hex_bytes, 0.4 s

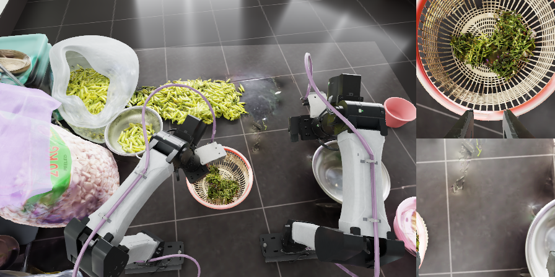R 278 582 377, -4 89 46, 100 0 8, 90. L -35 681 295, 29 94 16, 47 0 -89, 21. Camera 892, -2 86 52, 100 2 0

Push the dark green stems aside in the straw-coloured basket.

80080080080080080000080B81181A7E97F0827C60
